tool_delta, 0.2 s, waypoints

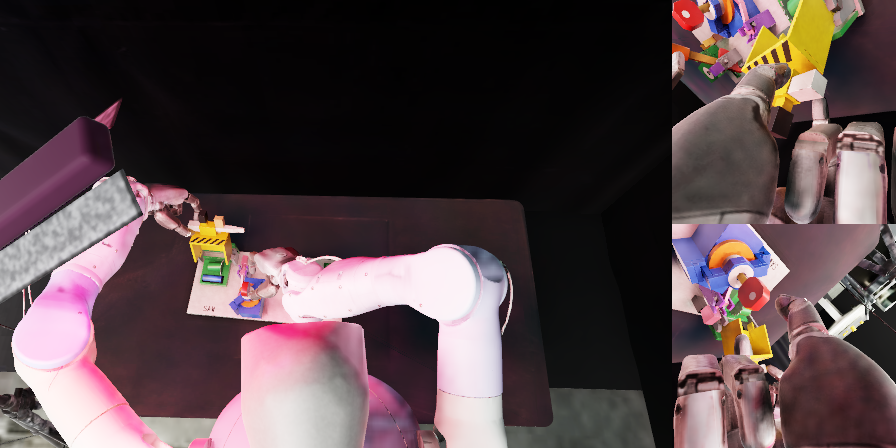R -189 1039 316, -44 89 -13, 3 -13 -99, 45, tips -55 -62 201, -52 -117 202, -28 -74 101, -8 -76 93, 11 -84 84. L -354 1049 463, 28 91 -30, 3 30 95, 33, tips -50 74 196, -48 118 195, -28 79 96, -7 80 91, 12 87 82. Camera 1201, 0 91 41, 100 0 0

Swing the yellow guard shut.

R500500500500500501499i500500500r500500500 L502490499492494502499r500500500
